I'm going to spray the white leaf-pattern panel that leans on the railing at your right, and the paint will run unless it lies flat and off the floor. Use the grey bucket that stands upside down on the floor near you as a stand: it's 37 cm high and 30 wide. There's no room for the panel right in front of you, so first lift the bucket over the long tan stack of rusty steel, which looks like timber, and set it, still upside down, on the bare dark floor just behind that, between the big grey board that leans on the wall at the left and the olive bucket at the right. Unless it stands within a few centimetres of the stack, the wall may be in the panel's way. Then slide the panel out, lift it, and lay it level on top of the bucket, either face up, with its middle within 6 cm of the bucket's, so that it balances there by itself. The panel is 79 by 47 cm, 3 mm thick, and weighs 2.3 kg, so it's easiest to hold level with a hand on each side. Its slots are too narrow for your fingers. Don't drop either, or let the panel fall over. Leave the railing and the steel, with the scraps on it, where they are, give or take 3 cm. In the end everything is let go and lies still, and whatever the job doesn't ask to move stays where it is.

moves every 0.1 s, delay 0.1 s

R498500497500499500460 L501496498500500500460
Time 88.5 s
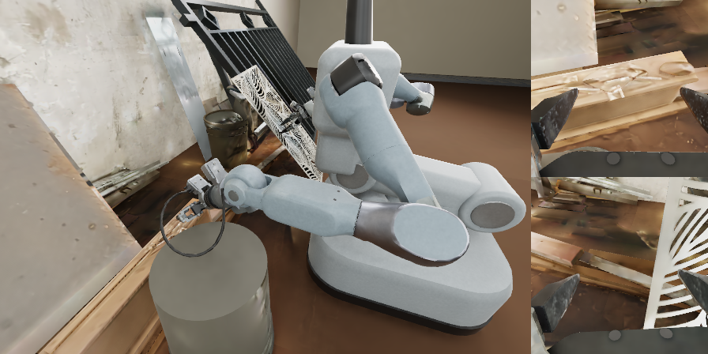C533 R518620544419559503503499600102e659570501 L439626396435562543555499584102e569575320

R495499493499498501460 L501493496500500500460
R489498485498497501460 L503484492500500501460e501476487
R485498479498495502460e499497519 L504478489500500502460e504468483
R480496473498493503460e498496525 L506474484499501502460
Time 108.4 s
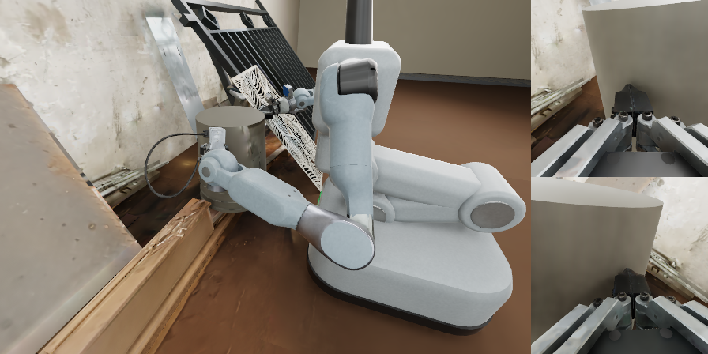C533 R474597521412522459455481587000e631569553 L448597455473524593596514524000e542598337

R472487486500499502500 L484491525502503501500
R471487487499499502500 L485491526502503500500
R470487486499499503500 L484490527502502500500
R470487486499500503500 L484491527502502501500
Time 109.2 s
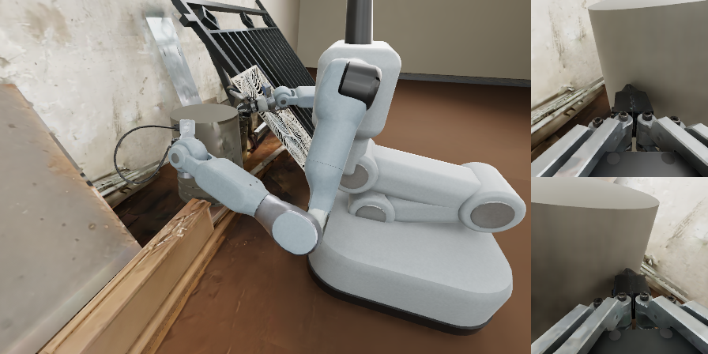C533 R447598529407526473467478592000e608583557 L419597464465527590593517532000e519601349

R468486479498498503500 L484492525502503501500
R467487477498497503500 L484493523502503501500
R466488474498496503500 L484492521502503500500
R465488472498495503500 L484491520502503500500
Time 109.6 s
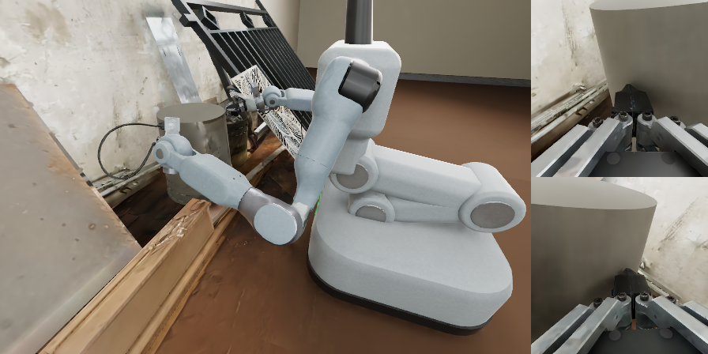C533 R435597530406526476470478593000e596589555 L407597465461528588592518535000e511600354

R465488470498494502500 L484492519502504501500
R465489470498494502500 L484493520503504501500
R465488470497495503500 L484493520503504500500
R465489469497495503500 L484492520502504500500
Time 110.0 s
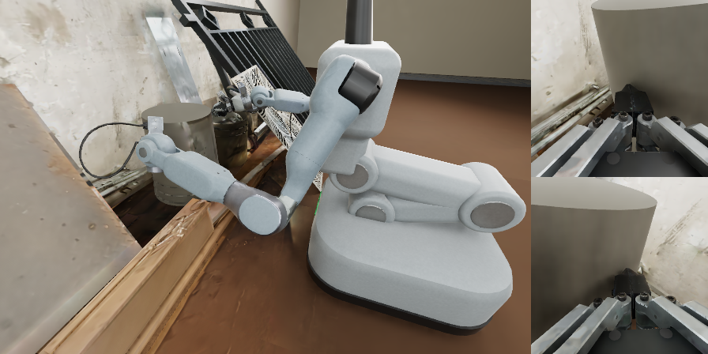C533 R419597529406526477471477593000e580593553 L391597464457529586590519539000e502597360

R479489470498494502500 L498491521502505501500
R480490470498494502500 L499492522503505501500
R474492470498494503500 L493496523503504500500
R474497468498494503500 L491501522502504500500
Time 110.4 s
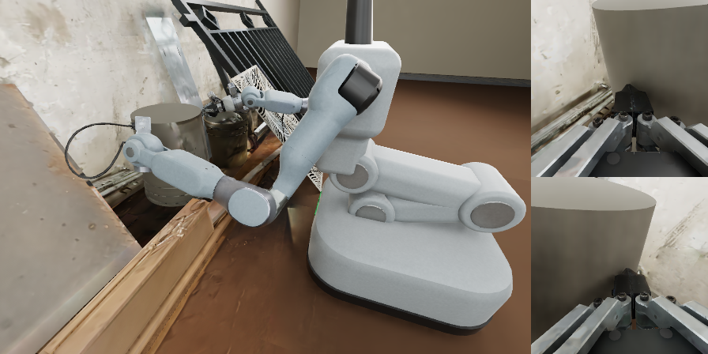C533 R410598529406526478472477593000e570594551 L382598464455529585589519541000e496595363

R478501468498494503500 L496504523502505501500
R485509469497494502500 L504513524502505501500
R491514469497494502500 L509518524503506500500
R496519469498494503500 L513523525503506500500
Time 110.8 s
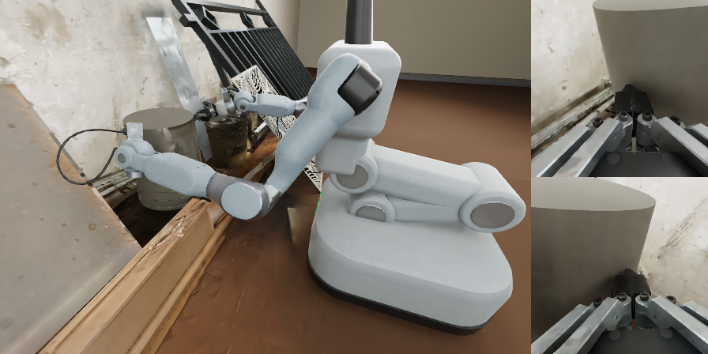C533 R402604529406526478472477593000e563596548 L375604463454529584588520542000e493594367

R498521468498494503500 L515525525503506500500
R499524468497494502500e497512483 L517526526503505500500
R499523467497494502500e496512482 L517528525502505500500
R498520468497494503500 L517527526503506500500
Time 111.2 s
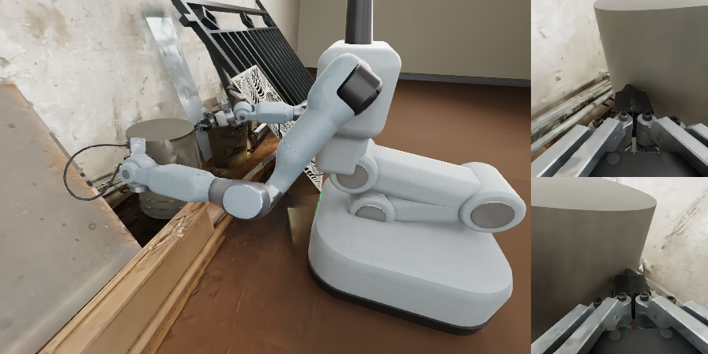C533 R402619528406526478472477593000e563599544 L374618463453530583588520542000e494596370

R497519469498494503500 L517526527503506500500
R498517468498494503500 L516524525502505500500
R498516467497494502500 L515521524503505500500
R497511469497495502500 L513515524503505501500
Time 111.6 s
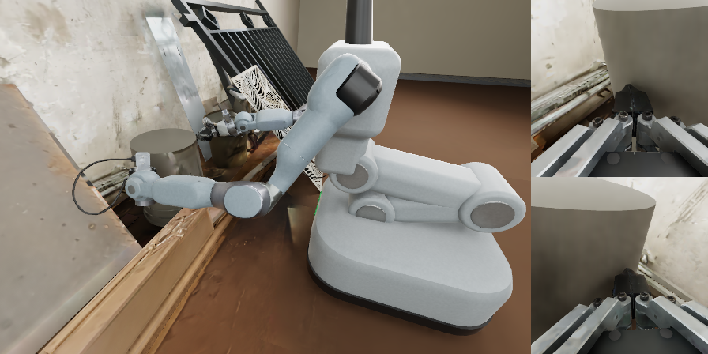C533 R401631529406526478472477593000e563601541 L374630463454529584589520542000e494597373

R497506471498495503500 L512511523502505501500
R497501474499495503500 L510503521502504501500
R498500478499496502500 L508500519502503501500
R499499482499497502500 L506500514502503501500
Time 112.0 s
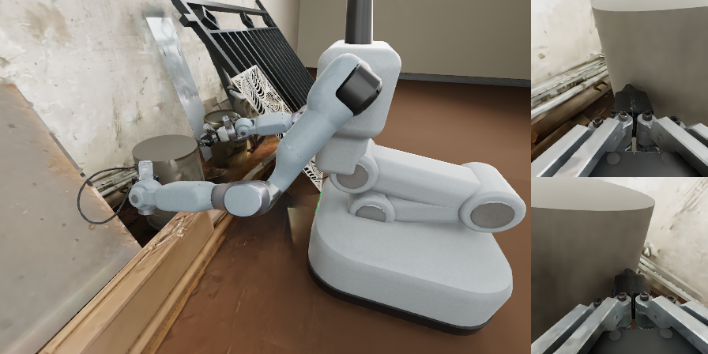C533 R402638529406527478471477593000e562602539 L374637463454530583589520542000e494597374

R499498487499497502500 L505500510501502500500
R502501495500500501500 L503501503500500500500
R504503503500502499500 L501501498500499501500
R505504505 L500503495499499500500
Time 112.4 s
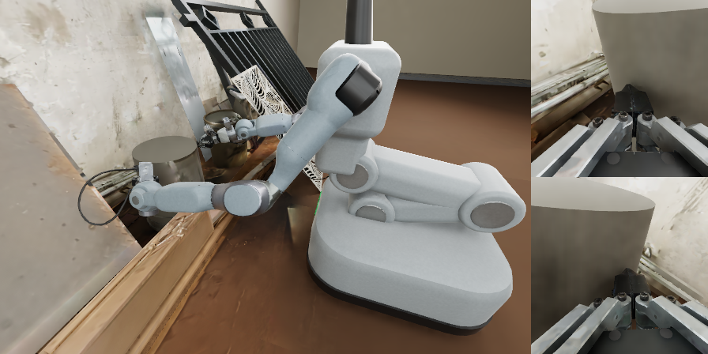C533 R402638528406526478472477593000e562602539 L374638463453530583588520543000e494597375

R504503509501502499500 L499502493499498500500
R504502510501503500500e506503497 L497501492
R505502508501502500500e506504496 L497502490499498501500
R504502507500502499500 L497502491499497500500
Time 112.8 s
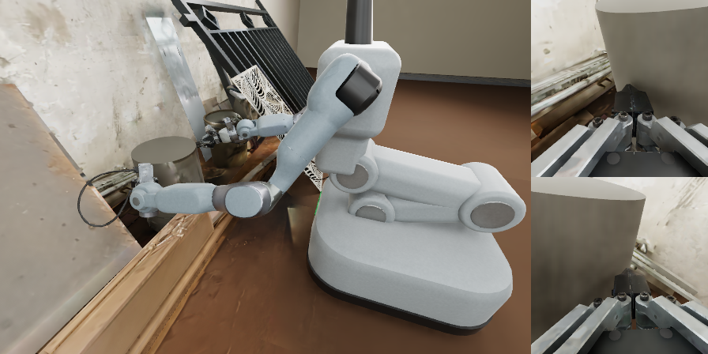C533 R404639531405527481474476594000e564603539 L373639460451531581587521545000e495598374

R503502506 L499502493
R503501506501502500500 L499501495499499501500
R503500508 L498500493499498501500
R504501507501502499500 L498500493
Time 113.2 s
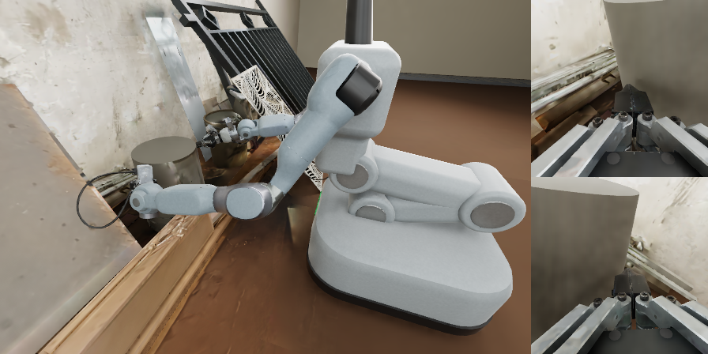C533 R404639533405527483476476594000e565603539 L372639458449532580586521547000e496598373

R503501507 L499501495
R502500504 L500500497
R501500503
R501500503
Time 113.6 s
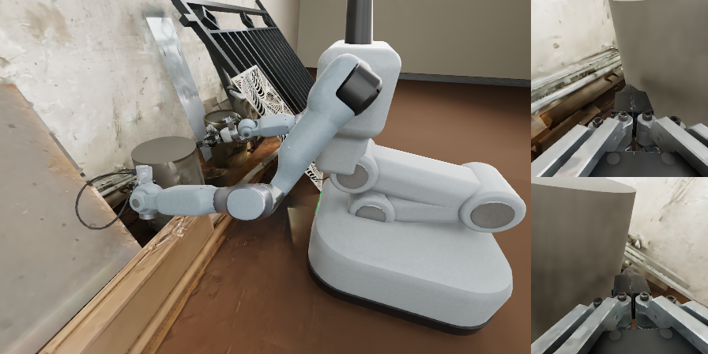C533 R405639534405528484477475594000e566603539 L372639456448532579585522547000e496598372

R501500503
R501500503
R501500503
R501500502
R501500502
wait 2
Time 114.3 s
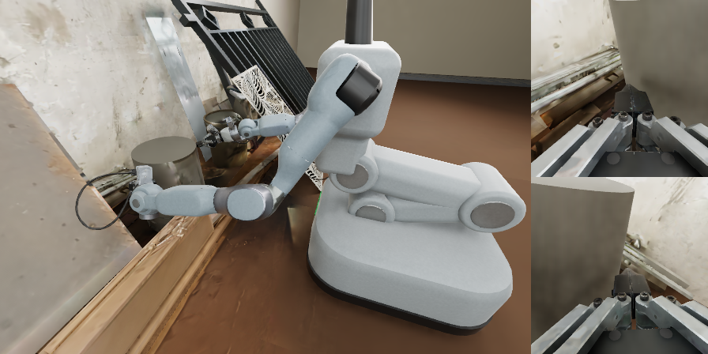C533 R405639534405528485477475594000e567603539 L372639456448532579585522547000e497598371

hold
R504501496499499499540 L502498499500500500540
R508501491499498497540 L505496498500500499540
R516502481498495493540 L510491495500500499540
R521501472497493491532 L515487493501501499533
R515499476498495495520 L512490495501501499520
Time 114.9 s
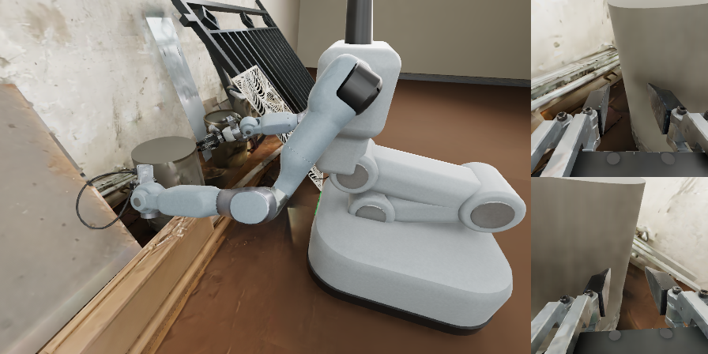C533 R412641530409537480471480593049e570602541 L375636454449532580586520547049e499599368

R516500472497494495510 L513489495501501499510
R522504468496492491500 L518485494501502499500
R524501466496492490500 L519483491501502499500
R513498475498495495500 L512489495
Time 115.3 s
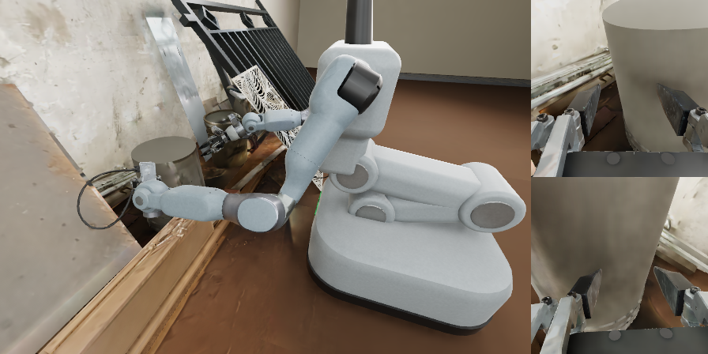C533 R420642521416546471461488591058e573601544 L382631451451532581587517546059e504600362

R514499474498494495500 L514489496501502499500
R521504470497493492500 L519485495502502497500
R524502466496492491500 L521481491502502497500
R515500475497495495500 L514487496
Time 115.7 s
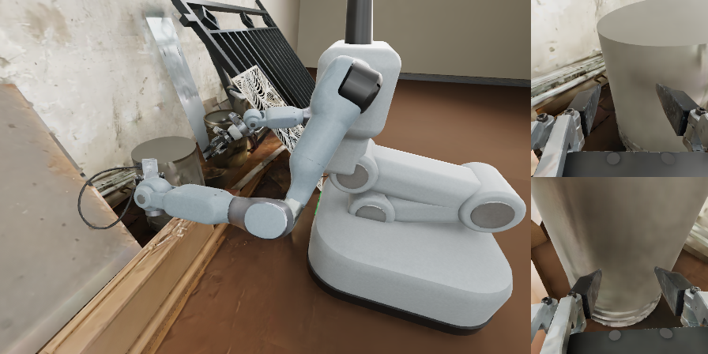C533 R426643513423552464454494589058e575599546 L387627449453532582588514545059e507600357

R514500477498495495500 L513489498501502498500
R521503471497493491500 L517486499502503496500
R524501466496492490500 L518483497503504496500
R513498477497495495500 L511489498502502498500
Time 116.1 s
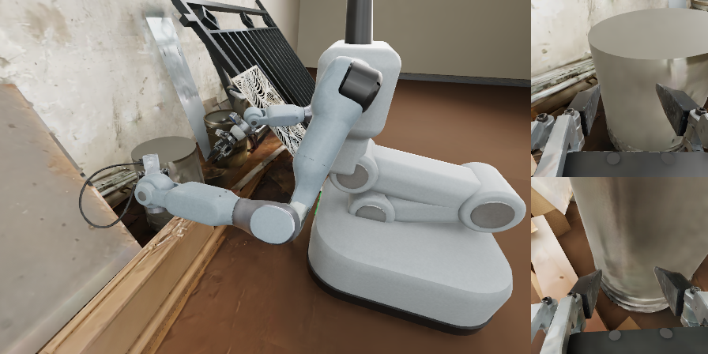C533 R436645503434560455446505584058e575598548 L395620447459532585591507541059e511599353

R515501480499493495500 L512490500502502497500
R525506477500490490500 L519485503504505494500
R518503481500492493500e492487513 L514486502503504496500
R516505490503491494500e490482517 L513487504503504495500
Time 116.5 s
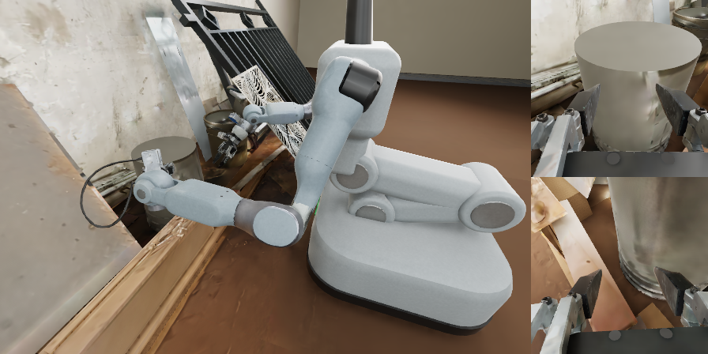C533 R443646497445566449439511579058e573594552 L400615448464531588593500537059e511598350

R524512496506488491500 L520484508505506491500
R525515502508487490500 L520480508506507491500
R523516506510487490500 L519478507506507492500
R523516508510486490500e478474516 L519479507506506491500
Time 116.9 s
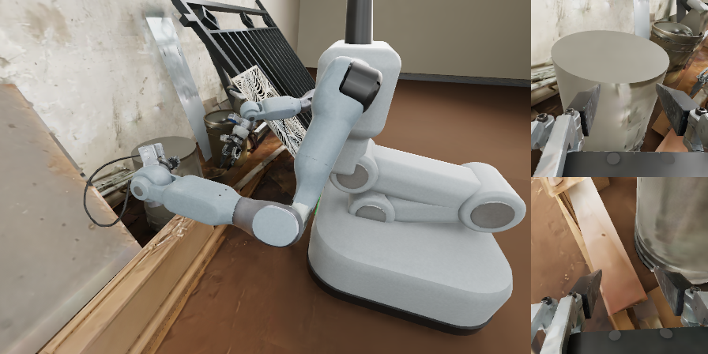C533 R452651498462577448429512570058e569587558 L408610451476528593595486529059e511597350

R523515507509486491500e477474514 L519479508506506491500
R523517510510486491500 L520479509505507491500
R524517508510485490500 L520480510505507491500e494493495
R523516508510486490500 L522480511506507492500e496494494
